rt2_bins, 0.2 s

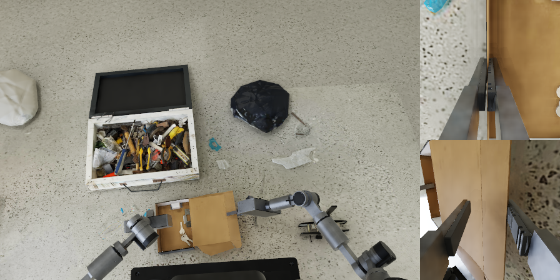R 381 -86 75, 6 71 -70, 5 -71 -71, 33. L 364 219 31, 19 -9 -98, 8 -99 11, 2. Camera 15 8 1428, 46 -1 -89, -5 -100 -1

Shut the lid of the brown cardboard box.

0 128 130 133 128 128 128 166 128 127 128 134 130 129 255
